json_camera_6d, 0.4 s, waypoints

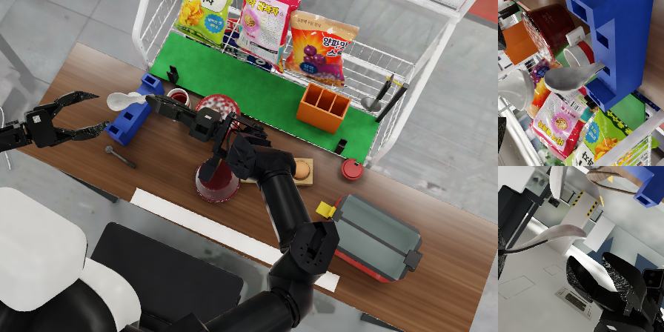R -226 -156 1094, -90 -43 4, -20 34 -92, 4. L -348 -135 1117, 84 -33 42, -21 -93 -31, 57. Camera 1249, 0 -24 -97
{"right": {"position": [-0.226, -0.156, 1.094], "rotation": [-0.380, 0.836, 0.395, -0.200, 0.342, -0.918], "gripper": 0.004}, "left": {"position": [-0.348, -0.135, 1.117], "rotation": [-0.498, -0.176, 0.849, -0.209, -0.926, -0.314], "gripper": 0.057}}

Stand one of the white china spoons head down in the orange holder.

{"right": {"position": [-0.169, -0.164, 1.060], "rotation": [-0.379, 0.838, 0.392, -0.375, 0.248, -0.893], "gripper": 0.000}, "left": {"position": [-0.367, -0.133, 1.107], "rotation": [-0.428, 0.063, 0.902, -0.340, -0.935, -0.097], "gripper": 0.058}}
